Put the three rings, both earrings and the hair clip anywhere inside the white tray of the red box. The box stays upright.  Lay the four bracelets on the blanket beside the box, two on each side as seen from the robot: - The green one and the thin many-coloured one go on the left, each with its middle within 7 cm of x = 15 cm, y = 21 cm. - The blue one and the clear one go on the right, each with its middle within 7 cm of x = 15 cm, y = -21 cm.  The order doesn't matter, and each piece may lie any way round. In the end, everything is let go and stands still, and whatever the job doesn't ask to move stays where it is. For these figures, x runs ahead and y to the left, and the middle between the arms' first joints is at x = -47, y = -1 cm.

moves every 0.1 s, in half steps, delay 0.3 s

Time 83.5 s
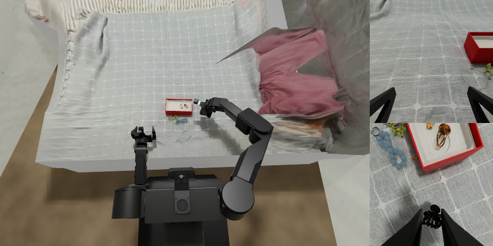C568 R527796386465593515536499593026e589717329 L437794360498533594600500502099e430793239

R433468517504506508500
R437468527504514506500
R423468529504512508500
R431472517504504508500
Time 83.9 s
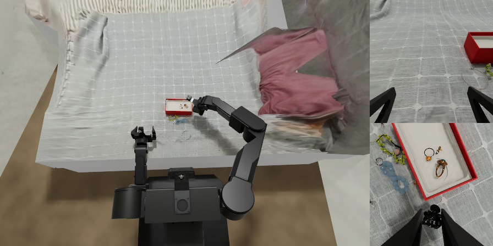C568 R515793390464591519543498590026e583718332 L437794360498533594600500502099e430793239

R441476519504508506500
R445482530502514506500
R425480531502514508500
R435482517502508506500
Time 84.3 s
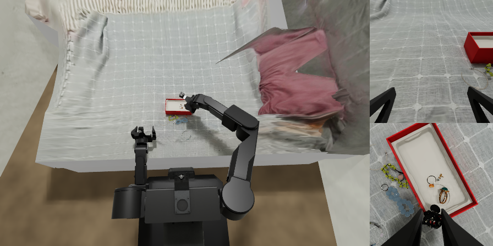C568 R503791393463590523549498587026e575719335 L437794360498533594600500502099e430793239

R443492516502508506500
R447502526502516506500
R435506527500516506500
R438502509500506506500
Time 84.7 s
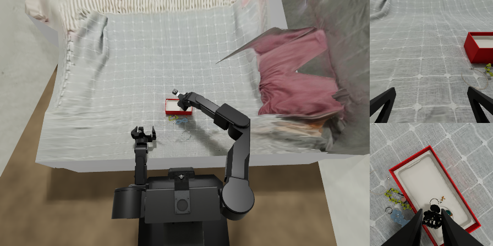C568 R492789397463589527555497583026e565720337 L437794360498533594600500502099e430793239

R460510510500508506500
R481520515500512506500
R487528515500512504500
R476522505500508504500
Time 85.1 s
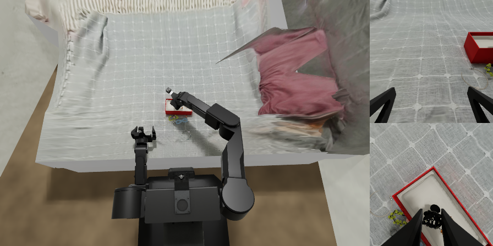C568 R481791400464588531561498579026e554722338 L437794360498533594600500502099e430793239

R476512505500506504500
R484506505
R494508506
R496510504
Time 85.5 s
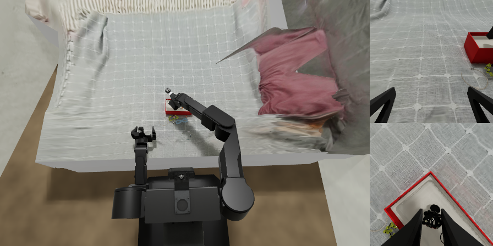C568 R478796402464587533566499575026e550725338 L437794360498533594600500502099e430793239

R496512500
R496510500
R496506500
R496504500
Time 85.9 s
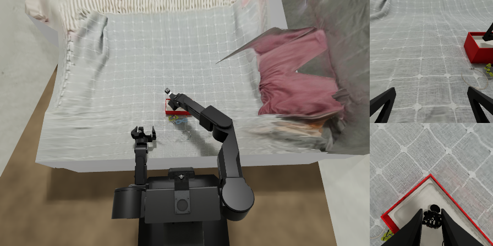C568 R478799403464587534567499574026e547726338 L437794360498533594600500502099e430793239

R494502500500500502514
R494500500500500502511
R494498500500500502507
R494496500
